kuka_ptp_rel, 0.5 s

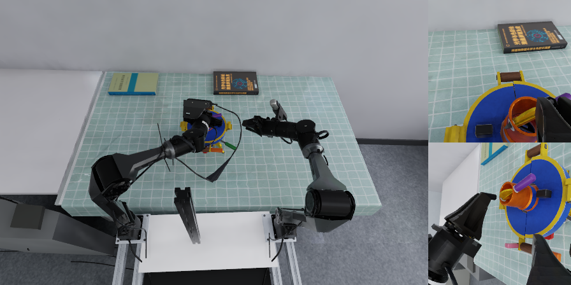R joints -4 75 -52 69 57 -24, 312 -150 270, 46 75 -48, 6 -56 -83, 25. L joints -59 95 -76 66 47 -84, 371 9 268, 86 -13 -48, -15 -99 1, 10. Camera -194 -8 968, 52 -2 -85, -1 -100 2

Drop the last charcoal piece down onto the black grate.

R: GRIP(25.4)
L: PTP_REL {A1 0.03, A2 0.28, A3 0.61, A4 0.77, A5 -0.32, A6 -1.08}
L: GRIP(0.0)
